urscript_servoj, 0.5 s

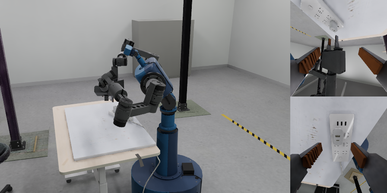R joints 54 94 -83 -71 -90 -44, 395 -65 137, 0 1 -100, -74 -67 -1, 52. L joints -52 38 -115 -134 50 -145, 430 82 224, 0 -82 -57, 100 0 -1, 68. Base. Head 0 67. Camera 178 1796 840, 0 -94 -34, -100 0 0
servoj([0.9387, 1.6419, -1.4553, -1.2309, -1.5737, -0.7730]) # right
rq_move(60) # right
servoj([-0.9126, 0.6661, -1.9994, -2.3451, 0.8692, -2.5387]) # left
rq_move(0) # left
set_base([0.000, 0.000, 0.0000])
set_head([-0.0012, 1.1686])

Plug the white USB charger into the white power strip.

halt
